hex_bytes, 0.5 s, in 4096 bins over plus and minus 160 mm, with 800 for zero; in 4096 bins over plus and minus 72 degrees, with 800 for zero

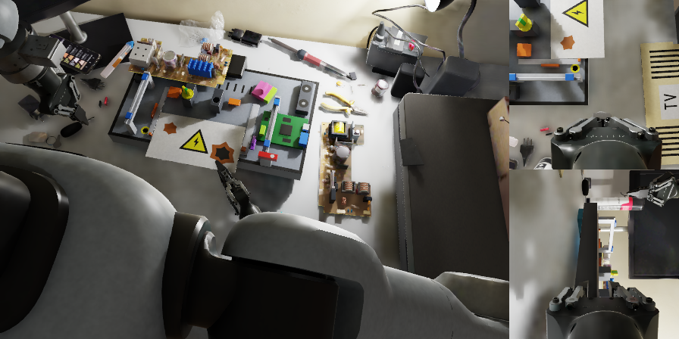R -82 807 353, -53 3 85, -1 -100 3, 31. L -361 715 419, 15 99 -4, -22 0 -98, 0. Camera 865, 0 92 40, 100 0 0

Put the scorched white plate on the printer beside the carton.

8058128037FD80A805FFF800800800800800800FFF
